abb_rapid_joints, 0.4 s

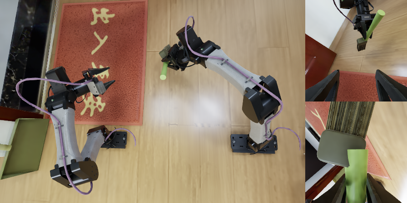R joints 39 118 98 -34 -32 84, 345 51 177, 4 72 -69, -54 -56 -63, 24. L joints 19 57 52 -48 67 89, 246 268 295, 51 -80 -31, -76 -26 -60, 51. Camera 1 -5 1001, 19 13 -97, 3 -99 -13
T_ROB_R: MoveAbsJ [39.4,117.9,97.9,-34.1,-32.2,83.8], vmax, fine, tool0;
T_ROB_R: g_MoveTo 24.2;
T_ROB_L: MoveAbsJ [18.5,56.6,51.7,-48.1,67.3,89.4], vmax, fine, tool0;
T_ROB_L: g_MoveTo 50.5;

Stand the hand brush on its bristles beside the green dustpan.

T_ROB_R: MoveAbsJ [44.4,118.6,102.9,-31.3,-36.9,90.7], vmax, fine, tool0;
T_ROB_R: g_MoveTo 0.0;
T_ROB_L: MoveAbsJ [10.5,56.0,51.8,-53.8,74.2,98.1], vmax, fine, tool0;
T_ROB_L: g_MoveTo 51.9;
